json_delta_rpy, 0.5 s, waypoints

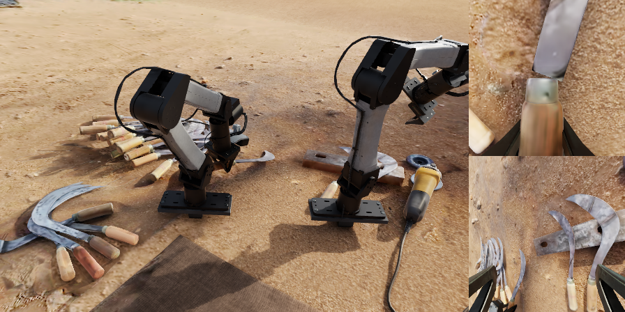R 233 -386 276, 61 28 -74, -46 -64 -62, 97. L 153 149 83, 16 -6 -98, -61 -79 -5, 30. Camera -742 54 701, 84 6 -54, 7 -100 0

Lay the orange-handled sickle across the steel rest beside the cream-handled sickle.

{"right": {"position": {"x": 0.0, "y": 0.1, "z": 0.0}, "grip": 1.00}, "left": {"position": {"x": 20.6, "y": -53.5, "z": 18.9}, "rotation": {"roll": -0.9, "pitch": -3.5, "yaw": 6.9}, "grip": 0.00}}
